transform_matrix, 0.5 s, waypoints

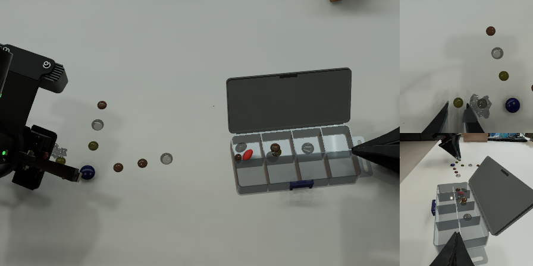R 354 -184 30, 9 97 -23, 100 -9 0, 0. L 362 175 18, 41 -19 -89, -40 -92 1, 18. Camera 5 0 695, 49 -1 -87, -1 -100 0
right matrix: 0.025 0.996 0.087 0.354 0.226 -0.091 0.970 -0.184 0.974 -0.005 -0.227 0.030; gripper: 0.000
left matrix: 0.819 -0.397 0.414 0.362 -0.351 -0.918 -0.186 0.175 0.454 0.007 -0.891 0.018; gripper: 0.018

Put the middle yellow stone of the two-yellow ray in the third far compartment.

right matrix: 0.035 0.997 0.069 0.350 0.280 -0.076 0.957 -0.187 0.960 -0.014 -0.281 0.017
left matrix: 0.818 -0.390 0.423 0.364 -0.345 -0.921 -0.182 0.174 0.460 0.003 -0.888 0.010; gripper: 0.006
